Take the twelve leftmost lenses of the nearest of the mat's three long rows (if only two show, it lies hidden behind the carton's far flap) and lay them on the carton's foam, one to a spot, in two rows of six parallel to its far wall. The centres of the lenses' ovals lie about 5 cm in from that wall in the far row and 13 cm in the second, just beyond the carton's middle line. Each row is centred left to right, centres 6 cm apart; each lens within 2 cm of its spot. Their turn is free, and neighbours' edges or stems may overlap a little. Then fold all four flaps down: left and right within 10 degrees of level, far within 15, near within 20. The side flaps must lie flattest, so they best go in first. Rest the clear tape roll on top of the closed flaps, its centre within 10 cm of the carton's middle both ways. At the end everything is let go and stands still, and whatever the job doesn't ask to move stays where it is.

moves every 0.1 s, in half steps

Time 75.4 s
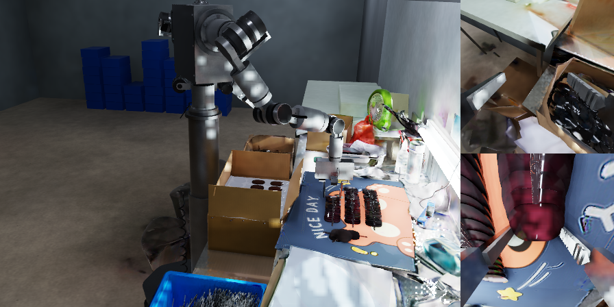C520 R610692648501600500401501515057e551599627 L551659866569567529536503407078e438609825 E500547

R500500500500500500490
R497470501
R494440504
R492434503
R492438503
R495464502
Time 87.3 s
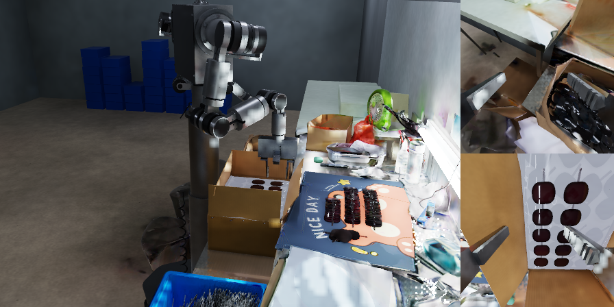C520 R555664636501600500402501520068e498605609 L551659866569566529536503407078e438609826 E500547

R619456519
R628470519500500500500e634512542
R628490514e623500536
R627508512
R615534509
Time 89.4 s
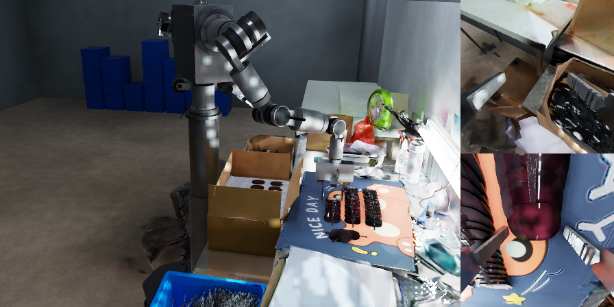C520 R609692642500600500402500519068e549600625 L551659866569567529536503407078e438609825 E500547

R502502501502500501478
R501500498502500501478
R500500500500500500490
R500500500500500500490
R500500500500500500490
R497470501
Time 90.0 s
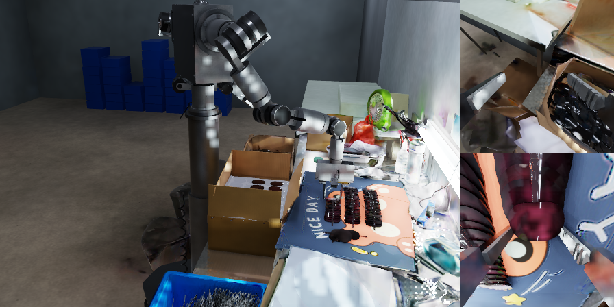C520 R609691643500600501402500519057e549600625 L551659866569567529536503407078e438609825 E500547

R494440504
R492434503
R493436501
R496466500
R498494499
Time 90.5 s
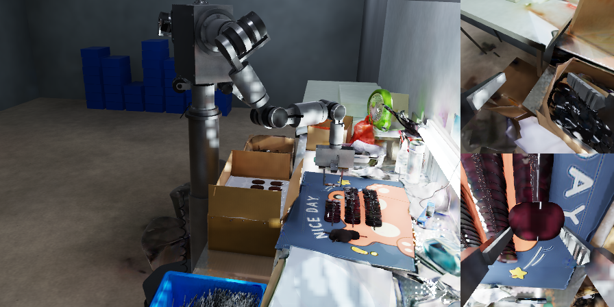C520 R608677644500600501402500518057e546602623 L551659866569567529536503407078e438609825 E500547

hold
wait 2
R481476493
R464452488
R436436476498506499490
R414426467494510500490
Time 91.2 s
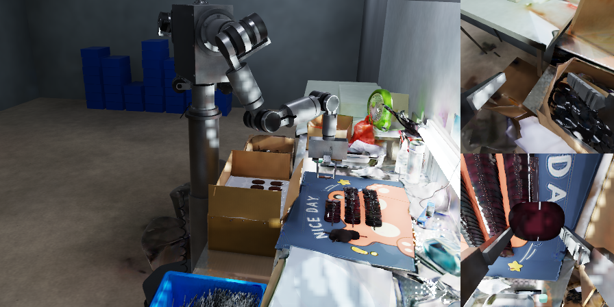C520 R598666640501600500402501522057e539605620 L550659866569566529537503407078e437609825 E500547

R397442460487520501490
R394458459483530500490
R392480458480536501490
R399494461478538500490
R398510459478538500490
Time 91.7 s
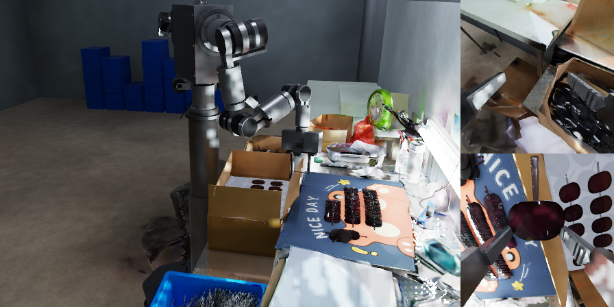C520 R571659629499598482414508551057e517608618 L550659866569566529537503407078e437609825 E500547

R397520456480536501490
R406542451484528502490
R417564449487522501490
R432582451493510501490
R448592453
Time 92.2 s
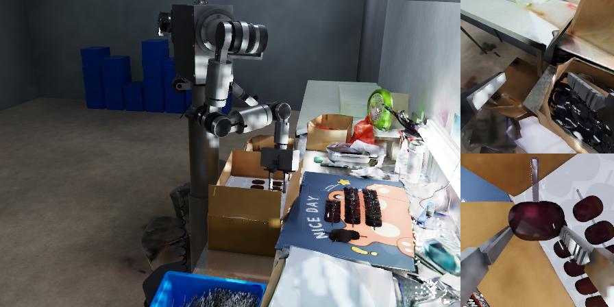C520 R549675617494596472426514566057e496606614 L550659866569566529537503407078e437609825 E500547

R465584464
R476574475
R488558487
R497544497
R500522500500502500514
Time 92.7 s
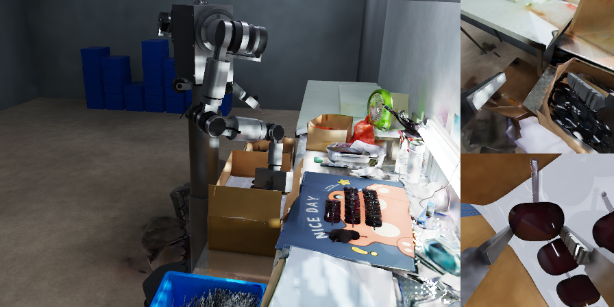C520 R545691612493596472426514566057e492604610 L551659866569566529537503407078e438609825 E500547

R500504500500502500511
hold
hold
hold
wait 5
R501472503
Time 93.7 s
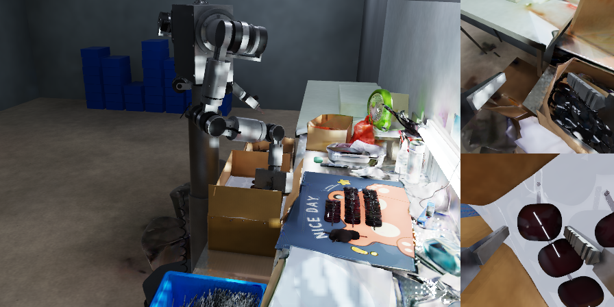C520 R545690612493596472427514566068e493605610 L551659866569566529537503407078e438609825 E500547

R505444504
R520418519
R534400533
R554400543503494499500
R563408547506488500500
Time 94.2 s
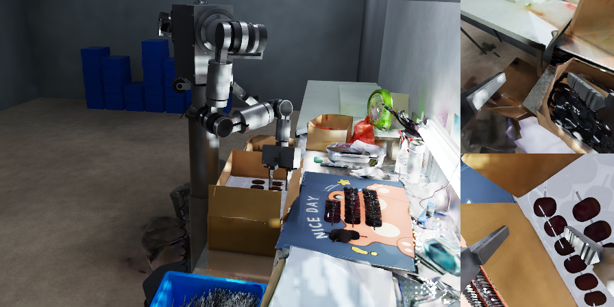C520 R551669617493596472426514565068e498607614 L551659866569566529536503407078e438609825 E500547

R581432545513478499500
R597456543518468499500
R599476538520464499500
R592492533520464499500
R599506531520464499500
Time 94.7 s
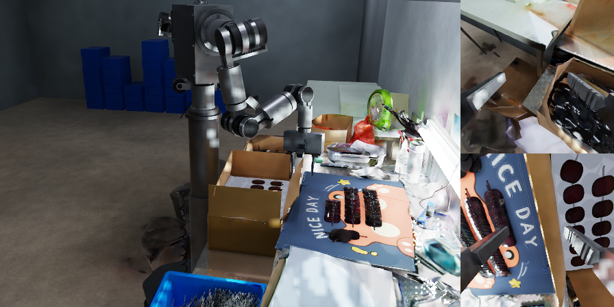C520 R578659630500599489408504539068e523608616 L551659866569566529536503407078e438609825 E500547

R601518534522464500500
R597536533518472499500
R591558530511480500500
R579572523506488500500
R567582521
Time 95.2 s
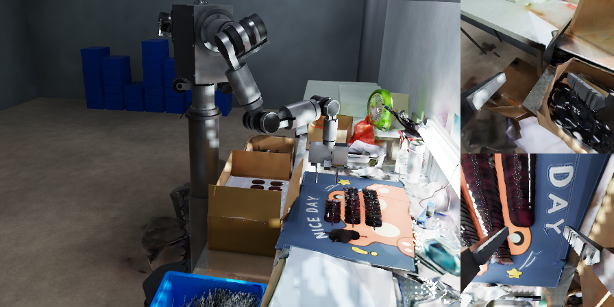C520 R602674637500600500402500520068e540604617 L551659866569566529536503407078e438609825 E500547

R550570516
R540554514
R520528508
R507504503
hold
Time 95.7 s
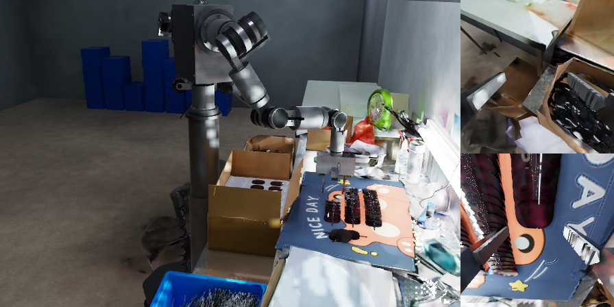C520 R609684639501600500402500519068e547601621 L550659866569567529537503407078e437609825 E500547

hold
hold
R502518496501502498500
R503538493501506498500
R500534494
R500528496
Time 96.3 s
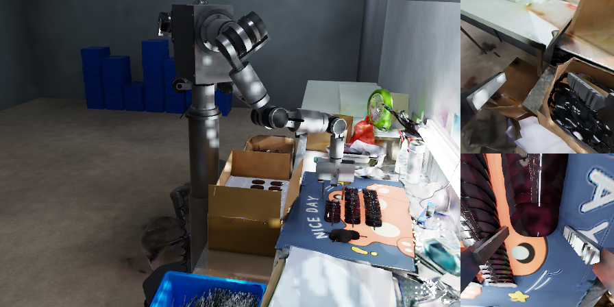C520 R609689638501600501402501521068e547601621 L551659866569567529537503407078e437609825 E500547

R501518498
R503508499
R501504498500502500478
R500500500500502500478
R500498500500500500490
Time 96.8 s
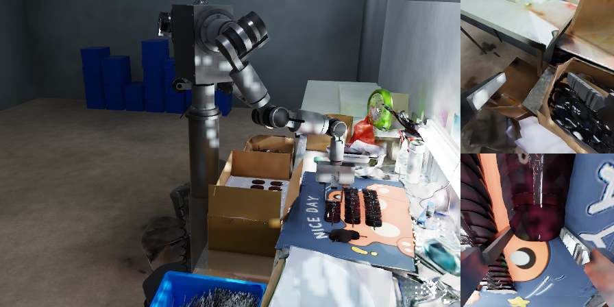C520 R609692638501600501402501522057e548601622 L551659866569566529537503407078e438609825 E500547

R500500500500500500490
R498500499500500500490
R497470503
R496442505
R494434504
R492436503
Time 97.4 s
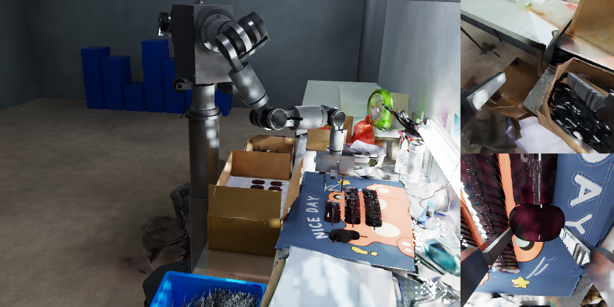C520 R608680640501600501402501522057e546602620 L550659866569566529537503407078e437609825 E500547

R496464500
R498492499
hold
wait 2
R482476497
R464454492
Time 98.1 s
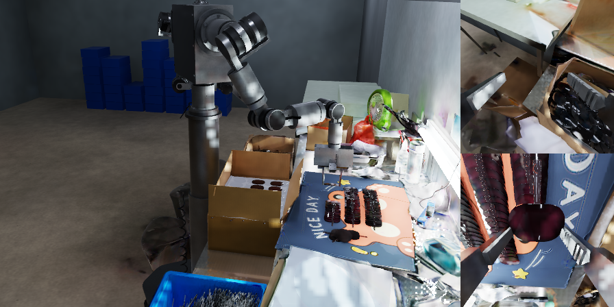C520 R606675640502600501402501522057e544603620 L550659866569566529537503407078e437609825 E500547

R439436486497506501490
R416424483495510502490
R399438478489520506490
R389456476485532509490
R392478478484536508490
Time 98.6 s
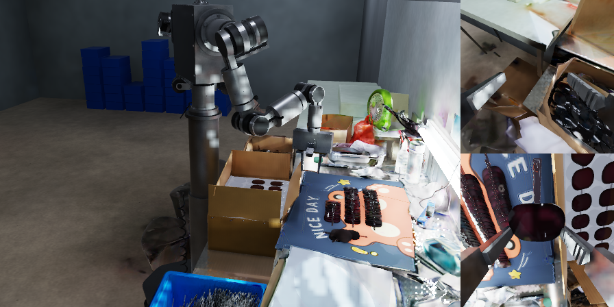C520 R584659635497600494408500538057e530607618 L550659866569566529537503407078e437609825 E500547

R399494478483536510490
R398508476485536511490
R390518473485536509490
R392532469488526508490
R395544466491518505490
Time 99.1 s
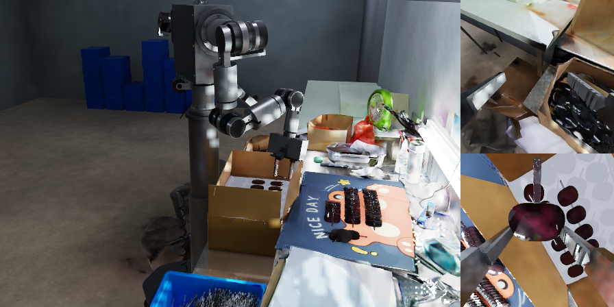C520 R555662628485597483425500566057e509609620 L550659866569566529537503407078e437609825 E500547

R402556464495510502490
R411562464
R414564463
R414566463e424464454
R434564471e451472461
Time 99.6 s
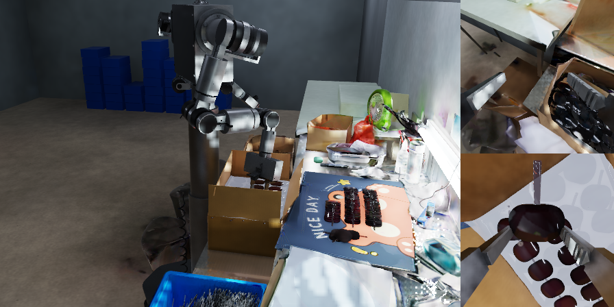C520 R532679618484597482428501569057e484601610 L550659866569566529537503407078e437609825 E500547

R451562478
R475550488
R493540497
R500520500499500502514
R500504500499500502511
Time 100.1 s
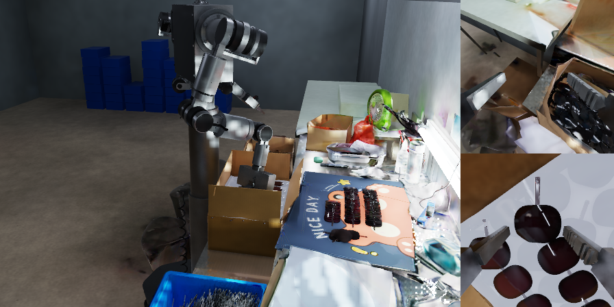C520 R525691616482597481428500569067e481600608 L551659866569566529537503407078e438609825 E500547

hold
hold
hold
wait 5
R500468500500500500495
R503436499500500500495
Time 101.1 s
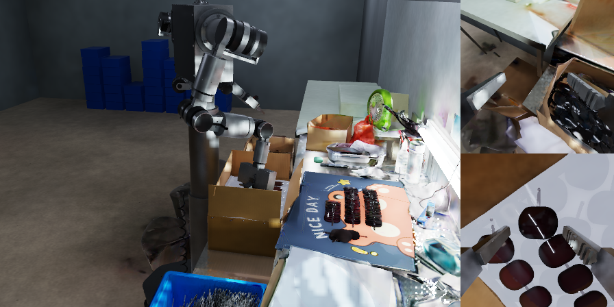C520 R525687615482597481428500570065e481599607 L551659866569566529537503407078e438609825 E500547

R511404500500500500468
R517380500500500500469
R516388487505488498466
R513402473511476494474
R506440459514468493490
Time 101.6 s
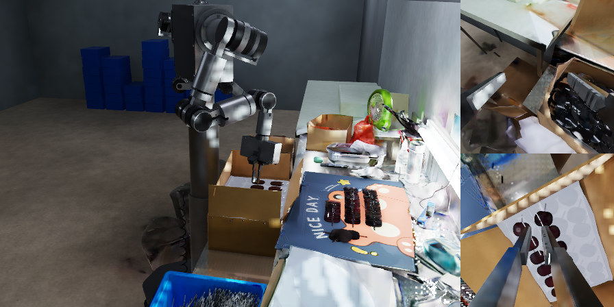C520 R529660612488598485420499559011e479596601 L550659866569566529537503407078e437609825 E500547

R498472447515462491495
R492490445516460492500
R490496444516460492500
R491518449516462492500
R491536449516462493500 L500504500
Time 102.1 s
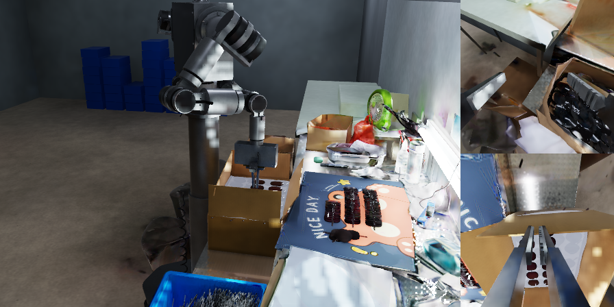C520 R529660598500600499403500524007e469578584 L550659866569567529536503407078e438607825 E500547

R500552496508480497500 L500504500
R508562540e509544541
R516548571e513558559
R519530585
R516544582
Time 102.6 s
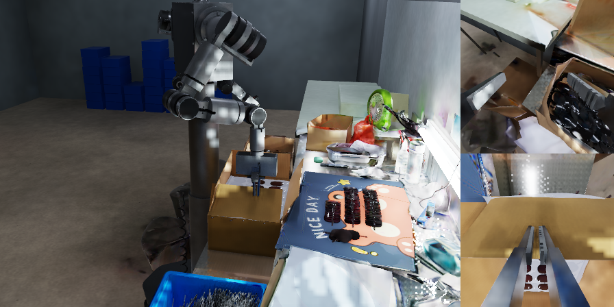C520 R531674611501600500402501519006e471585591 L551659866569567529536503407078e438607825 E500547

R517560571
R513568553
R511572543
R506556528
R507534516
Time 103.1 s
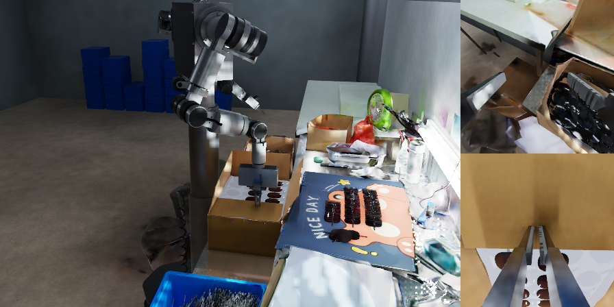C520 R533689623501600501402500519006e476593601 L551659866569567529536503407078e438607825 E500547

R503516508
hold
hold
hold
hold
R501472507
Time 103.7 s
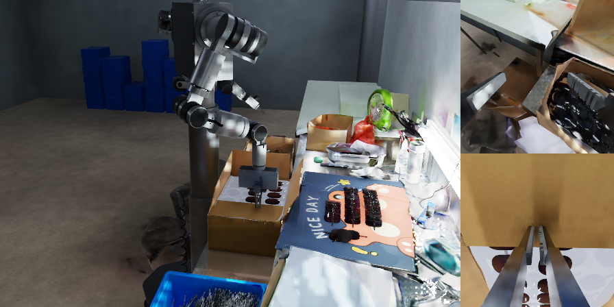C520 R534690624501600501402501519006e477594602 L551659866569567529536503407078e438607825 E500547

R502444516
R505440556
R511444595
R517446613
R517446613
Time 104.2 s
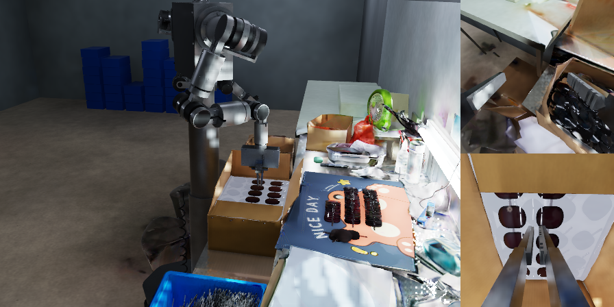C520 R536675644500600500402500519006e479597614 L551659866569567529536503407078e438607825 E500547

R519446613e546526562
R518446617e558524560
R519446613
R518444615
R520452618
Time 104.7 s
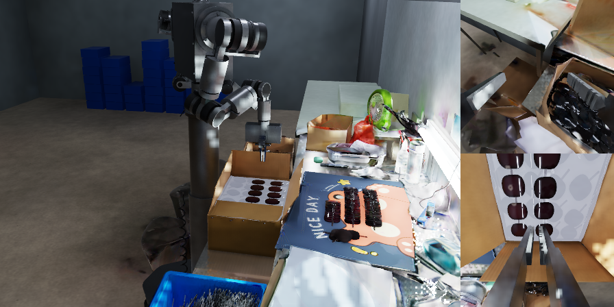C520 R541661675500600500402500520006e493602635 L551659866569567528536503407078e438607825 E500547

R521460620e573502575
R519476624e599502555
R521492620
R516534579
R509572538e541502495
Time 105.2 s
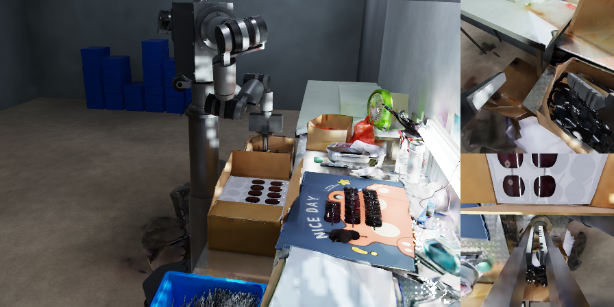C520 R545660702501600501402501519006e511601649 L551659866569567529536503407078e438607825 E500547

R495556474e519514452
R489526426
R482528413
R483536415
R485552425e493506417
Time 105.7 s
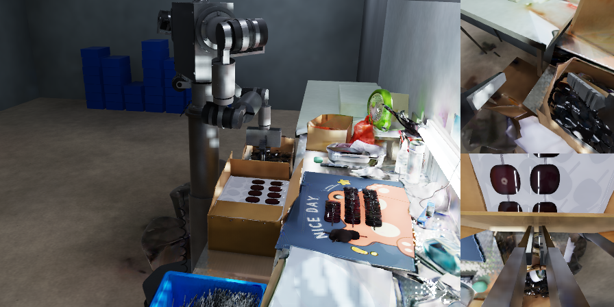C520 R542672688501600501402500519006e509605632 L550659866569567529537503407078e437607825 E500547

R487564436e500502426
R490570446
R491570458
R495552474
R496534488
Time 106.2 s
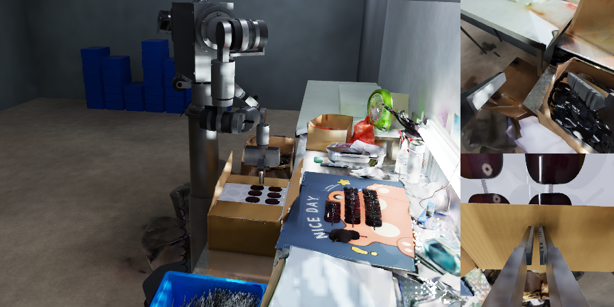C520 R540690675501600501402501519006e509605619 L550659866569567529537503407078e437607825 E500547

R499516493
hold
hold
hold
R505470498
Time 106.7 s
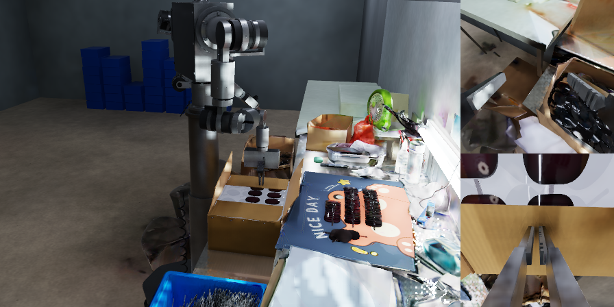C520 R540690675501600501402501519006e509605618 L550659866569567529537503407078e437607825 E500547

R510442496
R542428481
R574420467
R588416464
R590418463
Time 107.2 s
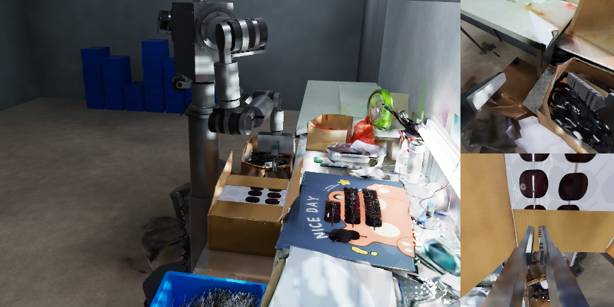C520 R555670667500600501402500519006e518605616 L550659866569567529537503407078e437607825 E500547

R599430465e566496507
R606442463e574492509
R614468464
R620492465
R568536480
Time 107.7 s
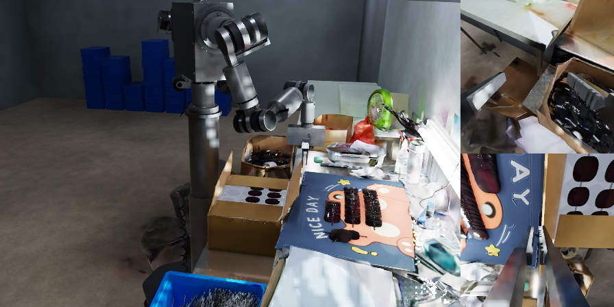C520 R583662658501600501402501519006e535603616 L550659866569567529537503407078e437607825 E500547

R519572497
R461540506
R421498513
R411494517
R411498517
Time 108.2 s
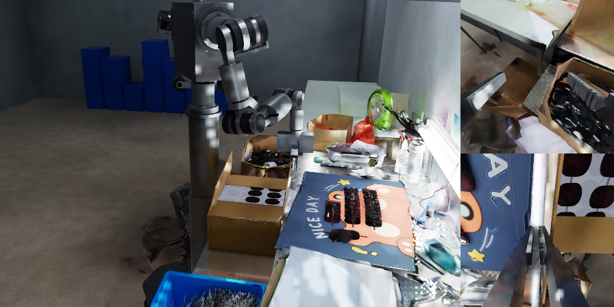C520 R572668660501600501402501519006e527604615 L550659866569567529537503407078e437607825 E500547

R411514516e424508506
R414530515e422504505
R423546514
R431560511
R447566509
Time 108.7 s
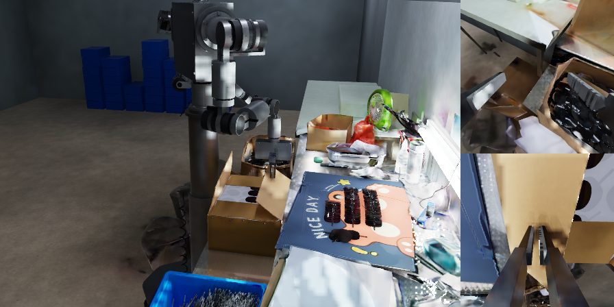C520 R549680665501600501402501519006e509605614 L550659866569567529537503407078e437607825 E500547

R458566507
R472548504
R481532503
R490514503
hold
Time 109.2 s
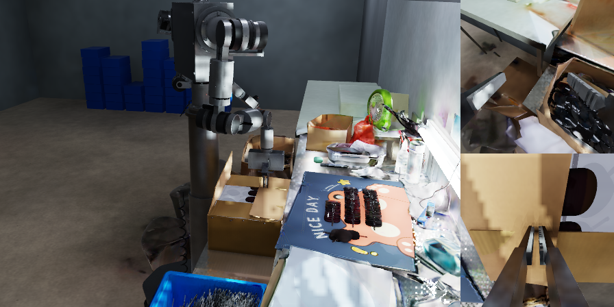C520 R543689666501600501402500519006e504605614 L550659866569567529537503407078e437607825 E500547

hold
hold
R494470498
R488440497504500500500
R453424487516500498500
R420414478524500495500
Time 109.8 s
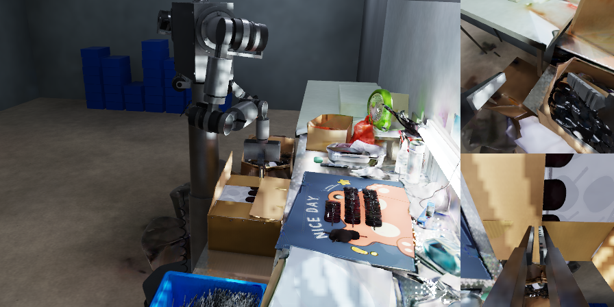C520 R537676665502600510402501519006e496600607 L550659866569567529537503407078e437607825 E500547

R406416470526500495500
R402416471528500496500
R392430473523500496500e374388427
R384442478518500499500e376368445
R371476484508500501500
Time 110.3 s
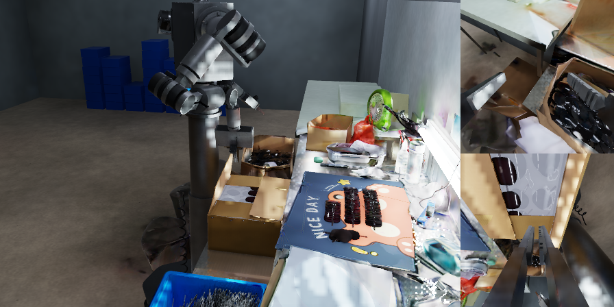C520 R509657659507595530402501519006e467577587 L550659866569567529537503407078e438607825 E500547

R371502493
R429542493
R487578490
R542562487e532546502
R577536479e546550493
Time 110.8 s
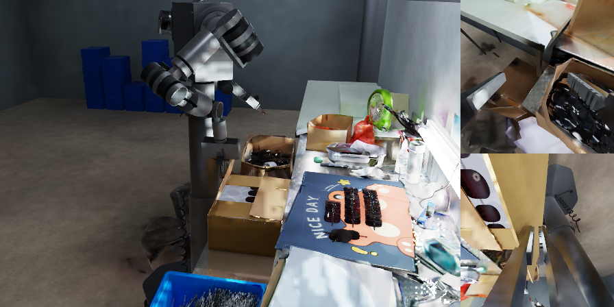C520 R501670656506595531402500519006e463572586 L552659865569567528536503407078e438607825 E500547

R578544482
R570560487
R558564491
R546568493
R533552494
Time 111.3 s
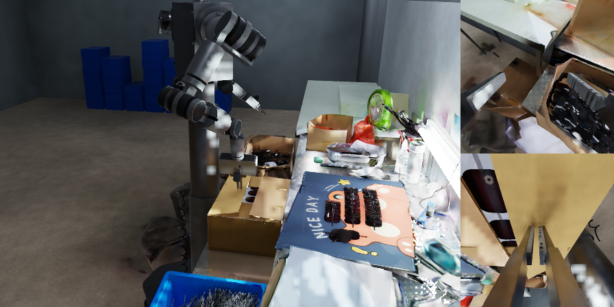C520 R516685653506595531402500520006e476584585 L551659865569567528536503407078e438607825 E500547

R519532495
R511514500
hold
hold
hold
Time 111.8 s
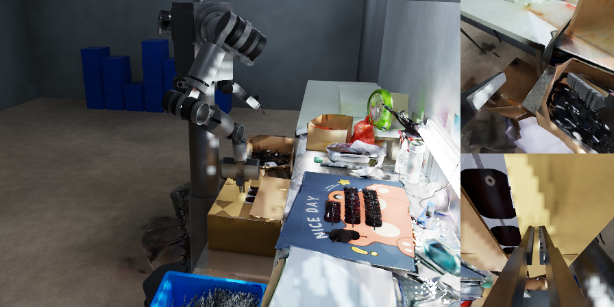C520 R519689652506595531402500519006e479586586 L551659866569567528536503407078e438607825 E500547

R504480521500500500508
R508462544500500500508
R522466574500500500514
R536470594500500500512
R545482608503500499512
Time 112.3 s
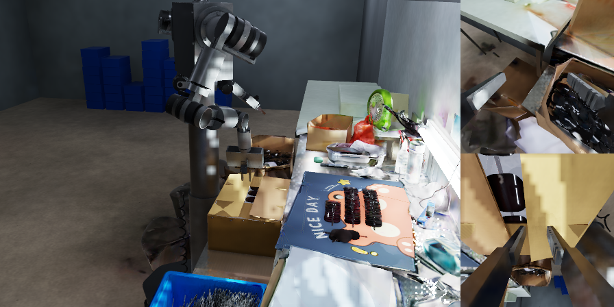C520 R523682667506595530402500519026e481592595 L551659865569567528536503407078e438607825 E500547

R551496615503500499510
R555498617500500500512e547544609
R552498613500500500510e552534607
R555498617501500498513
R555498617501500498510
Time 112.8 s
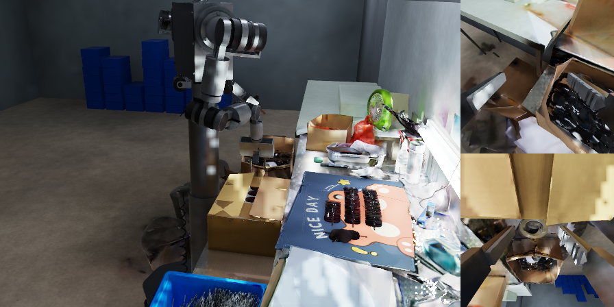C520 R537682697507595531402501519054e494603623 L551659865569567528536502407078e438607825 E500547

R547506614502500501511
R539516612502500501509e585500583
R511546591501500498505e569494564
R493570571
R474580550
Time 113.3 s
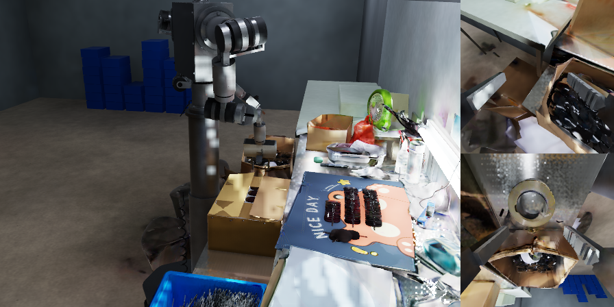C520 R541695724507595531402500519068e512602646 L551659866569567529536502407078e438607825 E500547

R461584534
R466570525e535478553
R474556522
R490528513
R506506502
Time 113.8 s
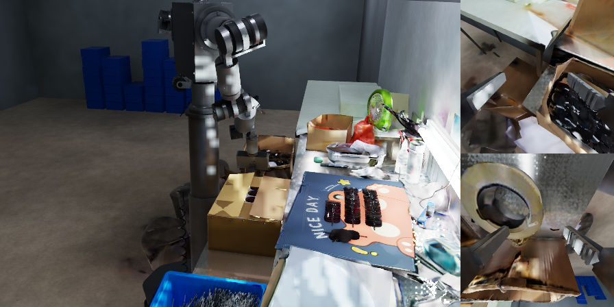C520 R534709730506595531402500519068e518597658 L551659866569567529536502407078e438607825 E500547

hold
hold
hold
R500518500
R500538500
R500546500499500502500 L500506500
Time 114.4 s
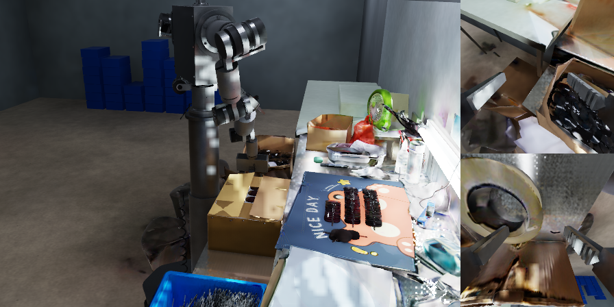C520 R534713730506595532402500519068e518600658 L551659866569567529537502407078e438610826 E500547

R502544501
R510538502e505526515 L500490500e501534509
R502538501e506536502 L500496500e501538509
R500534500 L501492498
R500534500 L499488497
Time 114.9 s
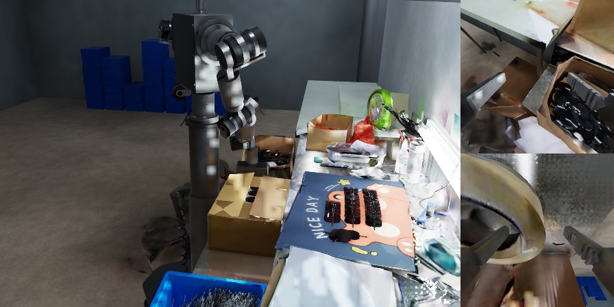C520 R534722730505595531402499519068e519606662 L551661866569567529537502407078e438618827 E500547

R500520500500500500460 L498488499
R500506500500500500460e508508497 L500488500
R500500500500500500462 L500484500
R503502499500500500477 L498488499
R500502500500500500486 L498492499
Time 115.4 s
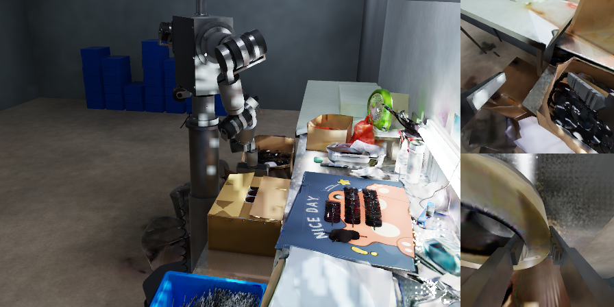C520 R533725730505595531402499519024e520609662 L551660866569567529537502407078e438621827 E500547

R500500500500500500486 L500496500
R500500500500500500486
R508474490
R514446482
R529438475
